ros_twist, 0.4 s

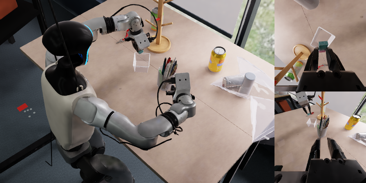R 348 -147 169, 44 80 -40, 87 -49 -1, 18. L 393 144 117, 15 -10 -98, -96 21 -17, 18. Camera -222 -687 1069, 37 52 -77, 81 -58 0

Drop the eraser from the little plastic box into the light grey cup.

right_twist: {linear: {x: 0.000, y: 0.000, z: 0.000}, angular: {x: 0.00, y: 0.00, z: 0.00}}
right_gripper: {position: 0.018}
left_twist: {linear: {x: -0.008, y: -0.018, z: 0.039}, angular: {x: -0.62, y: 0.03, z: 0.35}}
left_gripper: {position: 0.000}
